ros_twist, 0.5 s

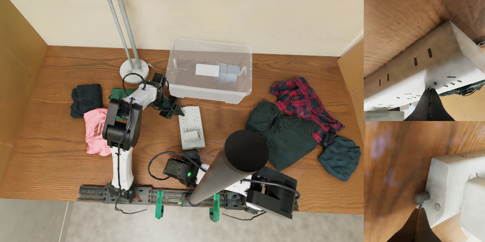R 176 -13 43, 60 -5 -80, 78 25 57, 0. L 364 41 46, -14 -72 -68, 85 -44 30, 0. Camera -15 31 935, 36 1 -93, 5 -100 1

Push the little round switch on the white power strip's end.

right_twist: {linear: {x: 0.015, y: 0.003, z: -0.003}, angular: {x: 0.01, y: 0.00, z: 0.00}}
right_gripper: {position: 0.000}
left_twist: {linear: {x: 0.000, y: 0.000, z: 0.000}, angular: {x: 0.00, y: 0.00, z: 0.00}}
left_gripper: {position: 0.000}
